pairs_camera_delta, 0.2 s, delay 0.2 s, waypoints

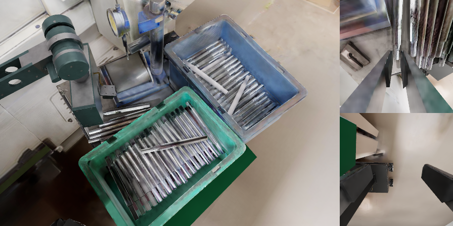R 355 244 436, -2 43 90, 90 40 -17, 80. L -176 -10 709, -2 42 91, 21 89 -41, 12. Camera 668, 1 -43 -90

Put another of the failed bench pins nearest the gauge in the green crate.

R: position x=+1 y=+2 z=+0 rotation rx=-0.1 ry=+0.1 rz=+0.0 | L: position x=+0 y=+2 z=+5 rotation rx=+0.0 ry=-0.3 rz=+0.1 grip=+8
